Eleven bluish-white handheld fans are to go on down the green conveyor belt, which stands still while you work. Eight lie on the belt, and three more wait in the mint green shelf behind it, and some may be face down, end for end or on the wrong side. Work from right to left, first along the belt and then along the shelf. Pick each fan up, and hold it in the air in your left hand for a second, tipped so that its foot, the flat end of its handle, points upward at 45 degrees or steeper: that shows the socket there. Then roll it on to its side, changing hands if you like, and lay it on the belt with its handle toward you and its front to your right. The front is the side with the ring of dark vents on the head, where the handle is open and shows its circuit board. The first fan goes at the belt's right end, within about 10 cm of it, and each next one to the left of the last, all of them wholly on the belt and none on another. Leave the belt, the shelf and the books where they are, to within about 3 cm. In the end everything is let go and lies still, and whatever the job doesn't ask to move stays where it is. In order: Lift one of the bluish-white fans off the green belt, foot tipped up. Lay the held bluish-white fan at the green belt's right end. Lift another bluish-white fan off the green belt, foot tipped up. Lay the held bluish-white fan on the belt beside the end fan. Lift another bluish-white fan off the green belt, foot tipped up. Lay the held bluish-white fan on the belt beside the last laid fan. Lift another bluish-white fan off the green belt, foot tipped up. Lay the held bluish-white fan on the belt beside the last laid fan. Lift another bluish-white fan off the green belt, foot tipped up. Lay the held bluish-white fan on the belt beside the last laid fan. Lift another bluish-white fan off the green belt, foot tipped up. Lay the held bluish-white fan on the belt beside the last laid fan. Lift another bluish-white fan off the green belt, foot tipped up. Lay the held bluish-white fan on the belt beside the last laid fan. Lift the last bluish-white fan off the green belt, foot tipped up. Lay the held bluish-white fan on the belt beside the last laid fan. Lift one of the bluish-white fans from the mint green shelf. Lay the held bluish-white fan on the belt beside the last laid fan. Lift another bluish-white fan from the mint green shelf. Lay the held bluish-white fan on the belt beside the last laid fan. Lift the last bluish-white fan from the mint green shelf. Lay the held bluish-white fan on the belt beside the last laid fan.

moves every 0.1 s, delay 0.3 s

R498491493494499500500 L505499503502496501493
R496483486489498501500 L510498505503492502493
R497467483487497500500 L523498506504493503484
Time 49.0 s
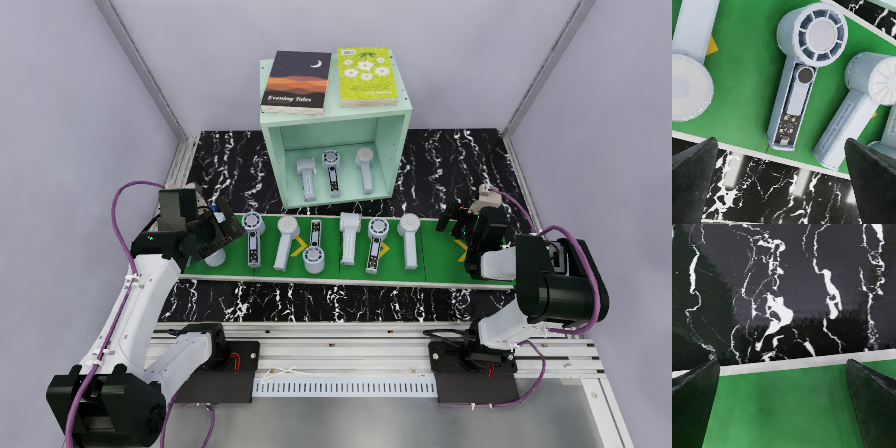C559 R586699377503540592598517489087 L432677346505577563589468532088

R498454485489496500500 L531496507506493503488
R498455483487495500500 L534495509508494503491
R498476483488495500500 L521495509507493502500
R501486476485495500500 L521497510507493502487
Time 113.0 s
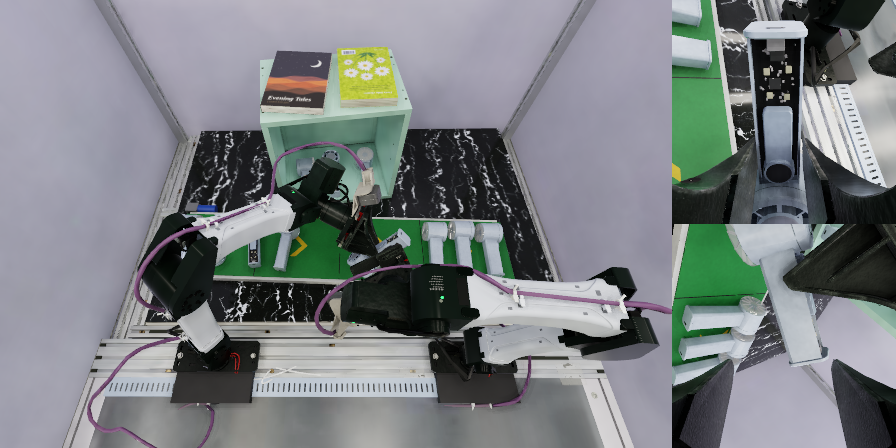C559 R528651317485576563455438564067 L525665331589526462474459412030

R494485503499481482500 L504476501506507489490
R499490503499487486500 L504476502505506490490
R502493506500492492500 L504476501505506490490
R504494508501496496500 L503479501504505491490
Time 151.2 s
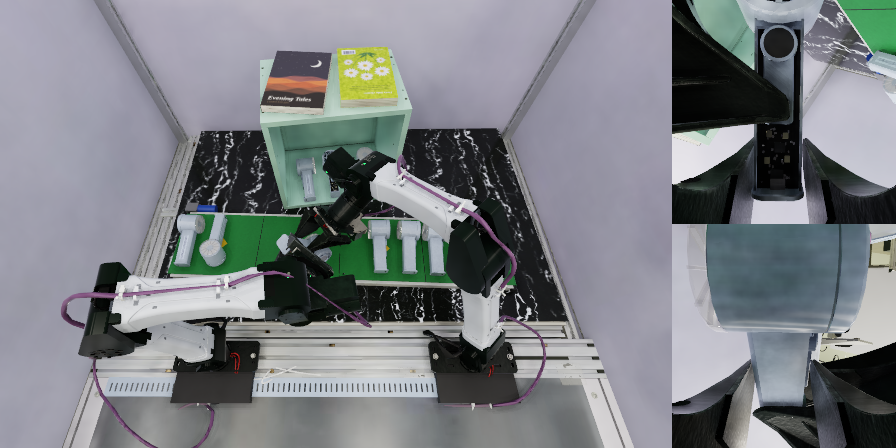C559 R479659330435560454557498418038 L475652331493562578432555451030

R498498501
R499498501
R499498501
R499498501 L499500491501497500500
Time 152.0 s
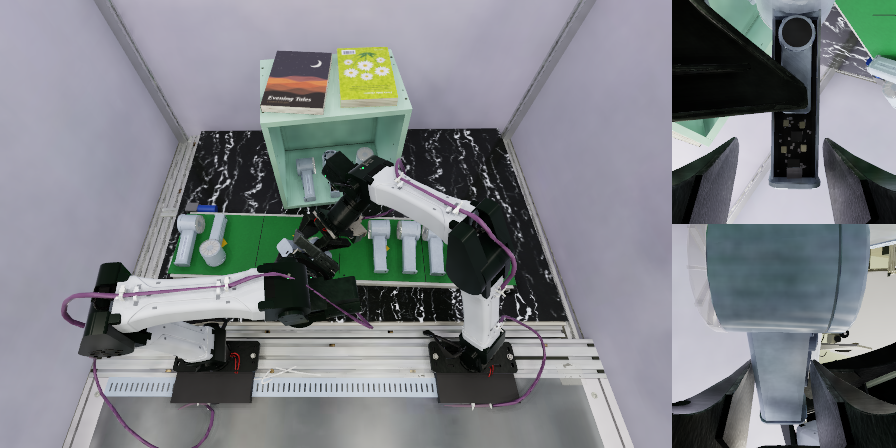C559 R479661329436562454557498418038 L476653329495562579433556451058

R513507502507492494490 L480500503495481483500
R519514507512487491490 L466503515493479482500
R523525513515484488490 L459504520493478482500
R527536517517483485490 L458507519492479482500
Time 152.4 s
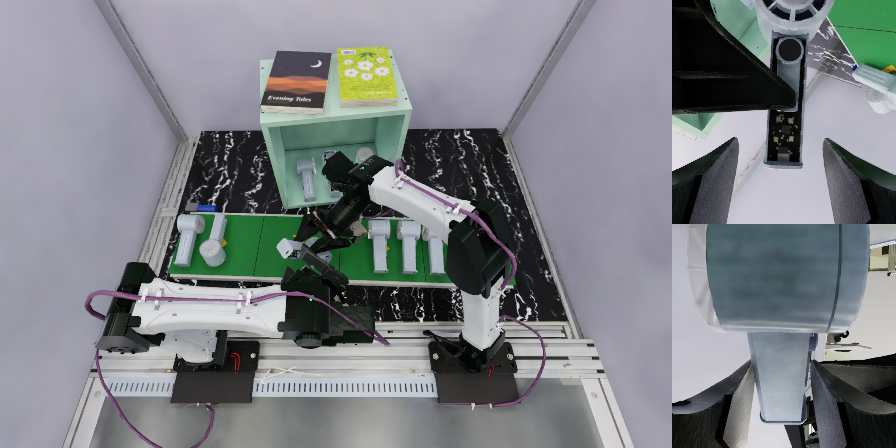C559 R479661329436562454557498418038 L480653322494562578440561448058

R531540520518482483490 L462512517492480483500
R532538521519482483490 L466515517492480483500
R531534521520481483490 L470516516492481482500
R531532520520481484490 L472517515492481482500
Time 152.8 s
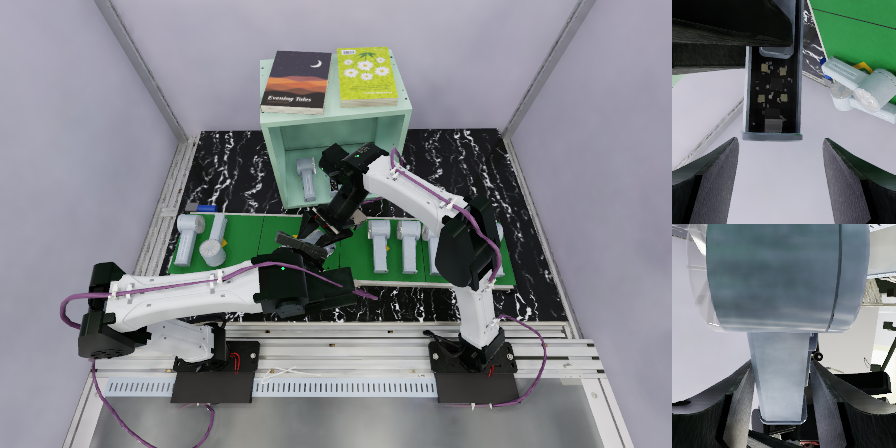C559 R482663332446572456568506427038 L467652330487565575464567435058

R531532521520480483490 L474517515492481481500
R531531521521481483490 L476518514492482481500
R529530523522481483490 L478518514493482480500
R528528524523481484490 L480518513493483480500
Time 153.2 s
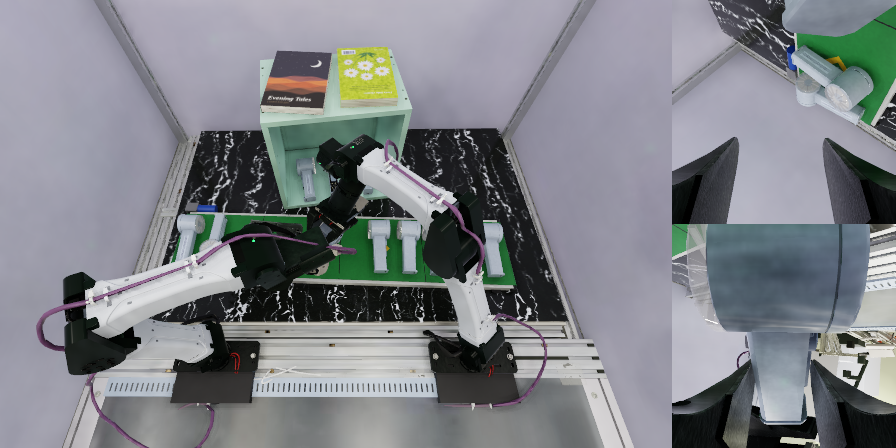C559 R487670339460585465579512440038 L456655336481571568491568427058

R525526526524481485490 L482518513494483480500
R524524526524480484490 L484519513494483480500
R522523525524480484490 L485520513495483480500
R521521523524480484490 L486520513495482479500
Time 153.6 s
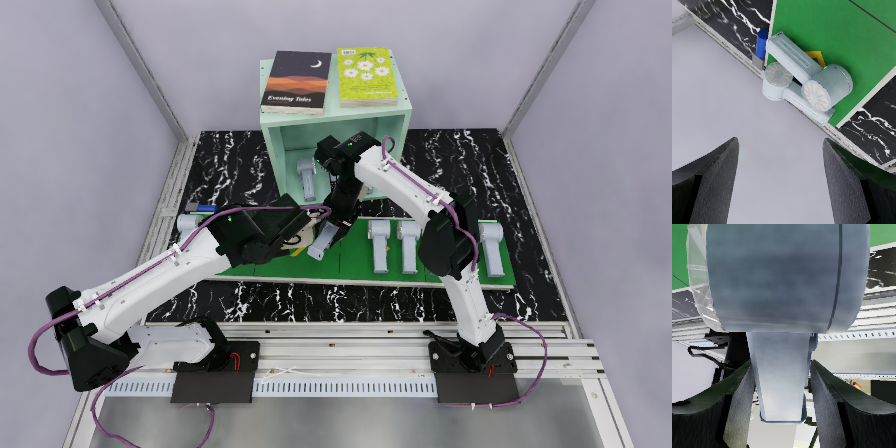C559 R493675344474594477588513455038 L446658341477576560518564426058

R520519523524480485490 L487522514495481479500
R521517522524481485490 L488523514495480478500
R522511520525481485490 L490524515495480478500
R520507518523484488490 L491523516496480478500
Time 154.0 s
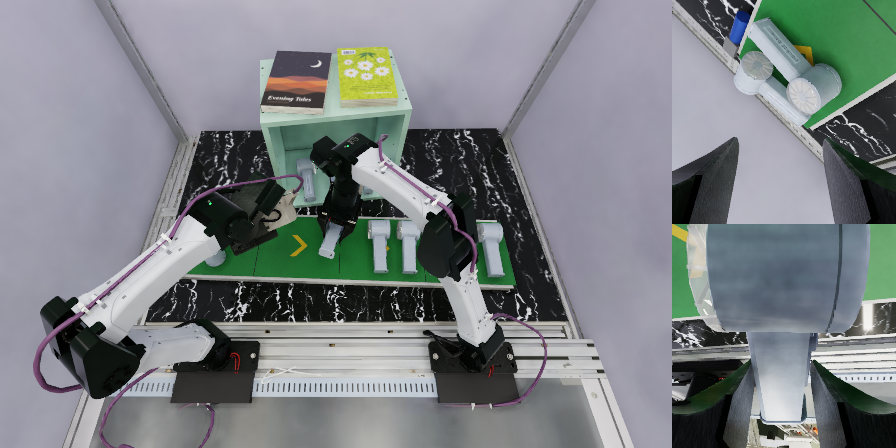C559 R497680349486599492596511473037 L437662345476581553542558430058

R517504516521486492490 L492521517497480478500
R514505513517491495490 L493520518498479478500
R513510511512494496490 L493518519499479478500
R511512510510497497490 L494515520501479478500
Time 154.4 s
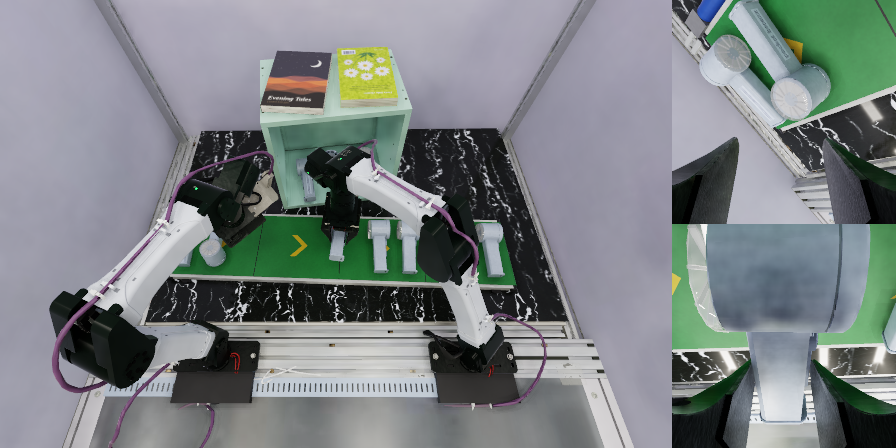C559 R501687351497600505599503489037 L429668349477587543565546440058

R509512509508498497490 L495513521502479478500
R510509509508498497490 L496511521503480479500
R509506511508498498490 L497511521502481480500
R510505511508498498490 L498510520502482482500
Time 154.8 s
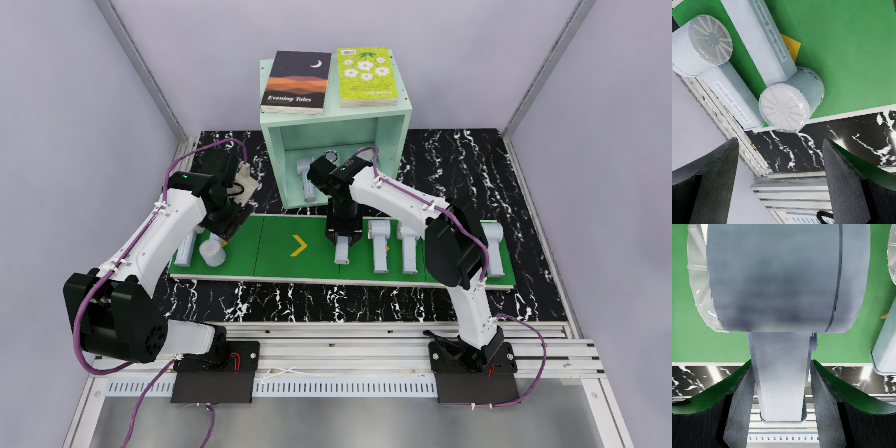C559 R503691350498600509600502494037 L422675351480592533583534455058

R511505510508499497490 L499509519502484482500
R511504510508499497490 L500508518503485484500
R511503510507499497490 L500507517503486484500
R513502509507499496490 L500507517504487485500
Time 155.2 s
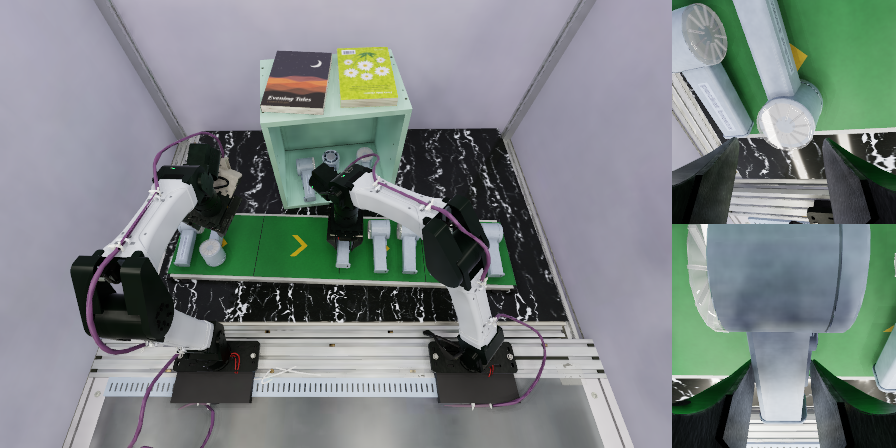C559 R504696350498600509600502495037 L418680354485595527594523473058

R515501508506499495490 L500506517504487486500
R515500507506499495490 L500505516504488487500
R514497508506499496490 L501504516503489487500
R512495509506499496490 L504501515504493489500
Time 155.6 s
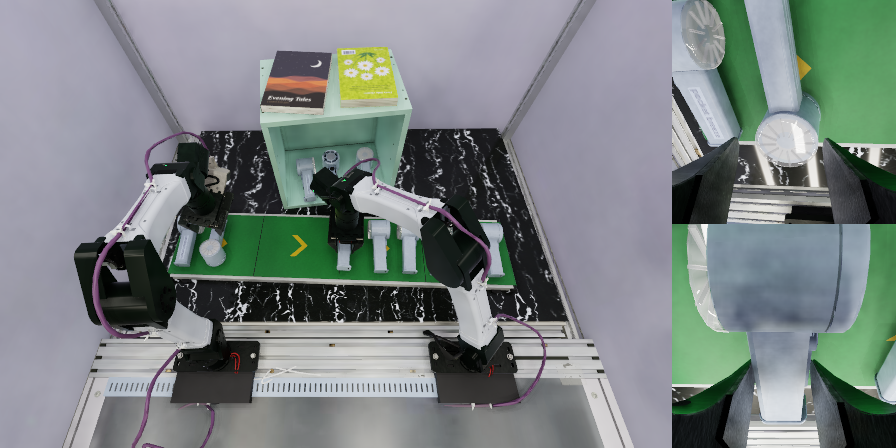C559 R505699349498600509600502495037 L415684356490597524598514486058

R511494510507499496490 L504501515504493490500
R511494510506499496490 L504501514504493490500
R511494510506499496490 L503500513504494491500
R510494509506499497490 L500500512503495492500
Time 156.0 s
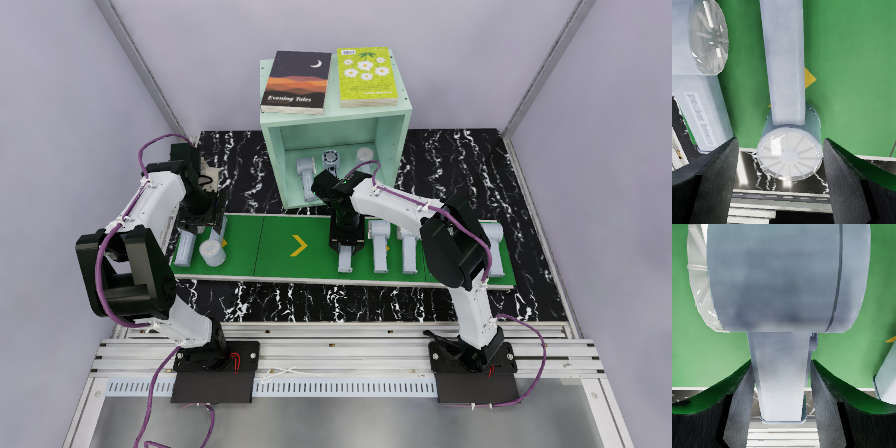C559 R505700349499600509600502495037 L413687357493597522600508496058

R509496507505500497490 L500500511503496493500
R507499505503500498490 L500499511503497493500
R503501503 L501499511503498493500
R501503501 L503497511504498494500
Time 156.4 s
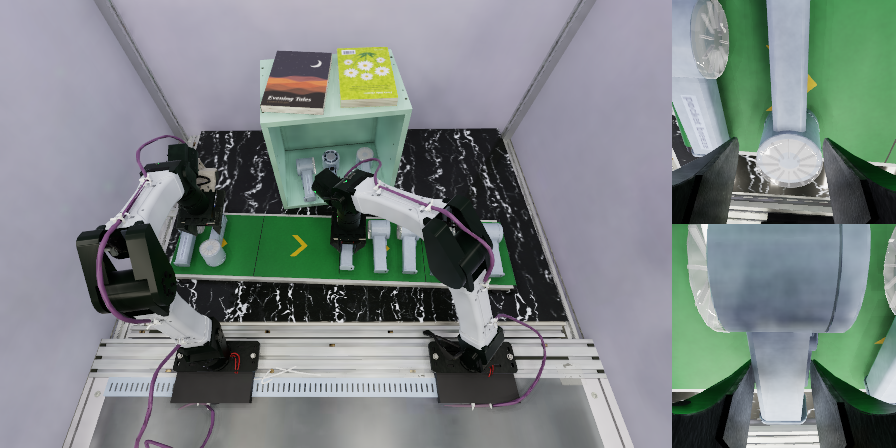C559 R507698350500599512600500496037 L412688357494598521600506501058

R500503499 L505496511504499494500
R499503499 L505495511504499494500
R499503499 L505495511504499494500
R499502499 L505495511504499494500
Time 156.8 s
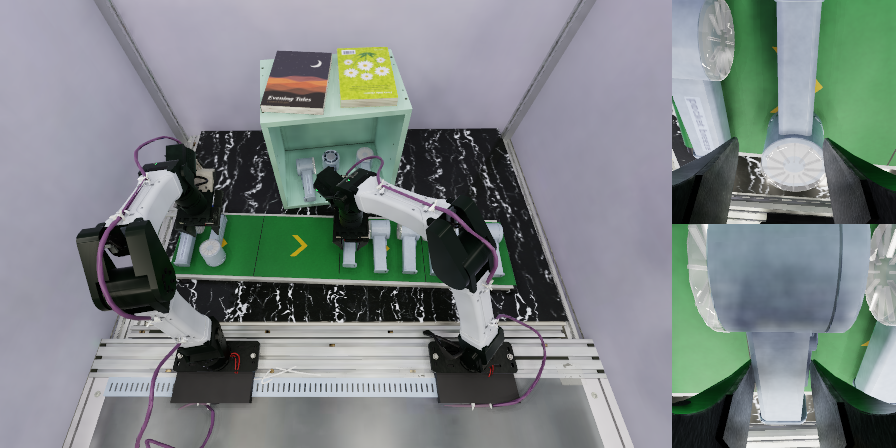C559 R508698351502599515600499496037 L411689357494598520600505503058

R499502499 L505497508503499495500
R499502499 L504499505502500496500
R499502499 L503500502
R499502499
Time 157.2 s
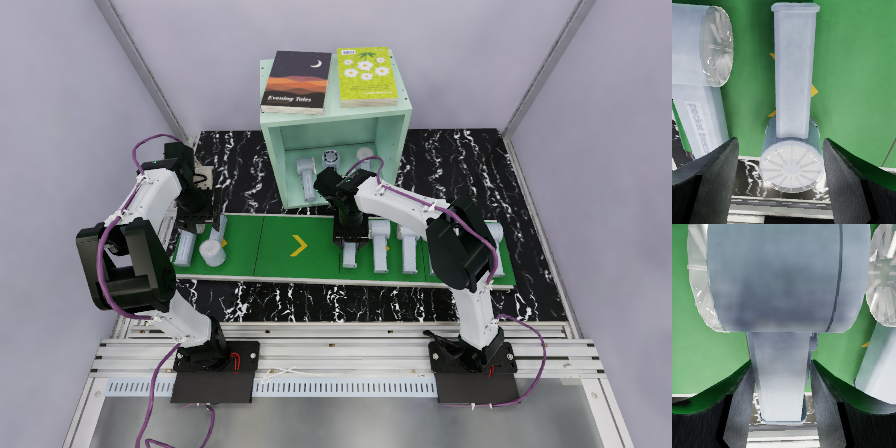C559 R508698351502599515600499496037 L411688359496597522600503504058

R499502499
R499502499
R499502499
R499502499
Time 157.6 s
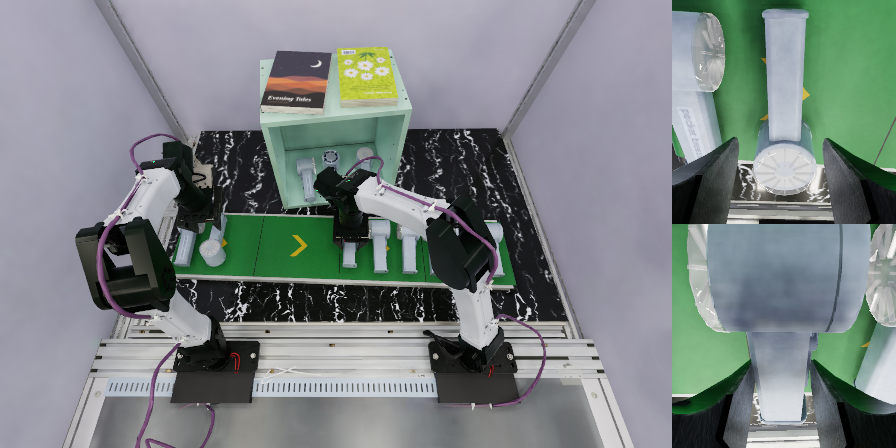C559 R508698351502599515600499496037 L412688360499597523600500504058

R499502499
L498506505502500501500
L498513509505500502500
R502504497 L499523508504500501500
R504507495499499499490 L501533502
R505509494 L502535494
R505508494 L502533493497501500500
